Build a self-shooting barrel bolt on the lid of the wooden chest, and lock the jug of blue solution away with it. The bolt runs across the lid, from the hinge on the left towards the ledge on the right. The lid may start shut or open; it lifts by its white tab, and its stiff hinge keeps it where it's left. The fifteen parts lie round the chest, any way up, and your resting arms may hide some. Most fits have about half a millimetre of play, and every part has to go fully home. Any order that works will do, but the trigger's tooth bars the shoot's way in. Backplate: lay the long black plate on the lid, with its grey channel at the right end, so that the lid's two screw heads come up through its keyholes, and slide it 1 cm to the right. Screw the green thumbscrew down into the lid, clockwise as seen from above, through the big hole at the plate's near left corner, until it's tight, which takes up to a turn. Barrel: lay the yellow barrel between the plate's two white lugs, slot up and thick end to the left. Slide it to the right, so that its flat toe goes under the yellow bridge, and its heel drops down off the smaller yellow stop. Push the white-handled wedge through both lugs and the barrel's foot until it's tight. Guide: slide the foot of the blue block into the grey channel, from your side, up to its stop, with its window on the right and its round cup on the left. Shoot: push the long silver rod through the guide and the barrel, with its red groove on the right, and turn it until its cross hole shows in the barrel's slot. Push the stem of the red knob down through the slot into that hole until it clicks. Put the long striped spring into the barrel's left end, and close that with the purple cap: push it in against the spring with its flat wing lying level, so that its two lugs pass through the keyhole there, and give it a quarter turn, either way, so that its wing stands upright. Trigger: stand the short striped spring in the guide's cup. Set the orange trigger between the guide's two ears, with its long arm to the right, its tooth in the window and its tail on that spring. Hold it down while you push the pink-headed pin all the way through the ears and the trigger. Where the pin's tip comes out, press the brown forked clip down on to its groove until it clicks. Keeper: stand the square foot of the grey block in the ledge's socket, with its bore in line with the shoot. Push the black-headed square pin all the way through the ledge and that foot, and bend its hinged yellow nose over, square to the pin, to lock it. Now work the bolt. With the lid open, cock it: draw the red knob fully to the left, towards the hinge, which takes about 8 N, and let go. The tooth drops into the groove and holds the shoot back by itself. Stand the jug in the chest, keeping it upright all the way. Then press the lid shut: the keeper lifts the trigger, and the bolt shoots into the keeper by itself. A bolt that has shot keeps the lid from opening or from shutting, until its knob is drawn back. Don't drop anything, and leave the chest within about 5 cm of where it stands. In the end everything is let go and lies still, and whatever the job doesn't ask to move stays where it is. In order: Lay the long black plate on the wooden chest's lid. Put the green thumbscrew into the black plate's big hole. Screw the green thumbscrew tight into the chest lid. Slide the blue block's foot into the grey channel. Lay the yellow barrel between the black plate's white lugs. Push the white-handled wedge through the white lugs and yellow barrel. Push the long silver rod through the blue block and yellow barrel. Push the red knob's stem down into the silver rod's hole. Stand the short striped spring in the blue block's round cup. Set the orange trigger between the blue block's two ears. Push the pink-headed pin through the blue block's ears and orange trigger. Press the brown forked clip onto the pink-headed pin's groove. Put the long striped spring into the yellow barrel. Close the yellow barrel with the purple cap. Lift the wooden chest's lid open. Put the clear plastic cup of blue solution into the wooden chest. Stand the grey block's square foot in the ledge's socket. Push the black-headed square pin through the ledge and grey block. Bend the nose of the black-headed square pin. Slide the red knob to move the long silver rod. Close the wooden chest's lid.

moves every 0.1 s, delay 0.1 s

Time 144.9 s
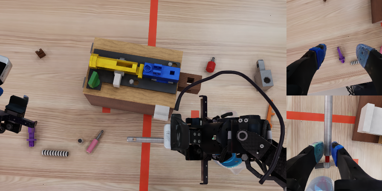C576 R518680272447584510504491599012e580617230 L436665289513587547595504468046e416625213

R540463522511504499490
R540479525510506497490
R535491526509506497490
R532498526507506498490
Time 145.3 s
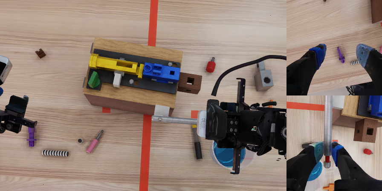C576 R531670280448582524510478597012e586608225 L436665289513587547595504468046e416625213

R522500518505504498490
R518500517504503498490e501494504
R516500518504502499490e500495507
R519500521504503498490
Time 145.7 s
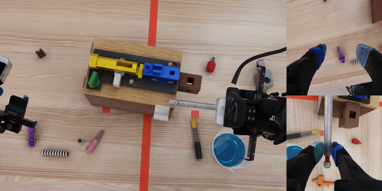C576 R539670287450581531513472595012e587606225 L436665289513587547595504468046e416625213

R515500518504503498490
R511501513503502499490
R505502509
R502502509
